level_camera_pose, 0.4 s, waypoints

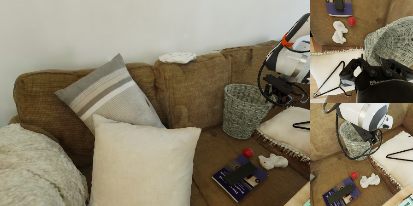R 641 562 851, -7 99 11, -50 -13 86, 49. Camera 842, 2 56 83, 100 -3 0
R660640463493599511450487586049

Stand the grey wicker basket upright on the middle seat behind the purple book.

R660647465492599514450484585050
